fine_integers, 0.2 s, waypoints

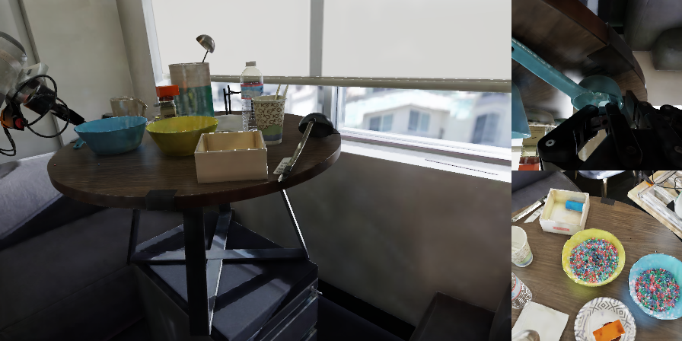R 540 346 31, 69 -11 -71, 16 99 -1, 19. Camera 72 -604 233, 76 54 -37, 56 -83 -5
54042,34580,3128,1834,23552,-839,1909

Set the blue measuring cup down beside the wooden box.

54115,34171,3311,1941,23547,-867,1
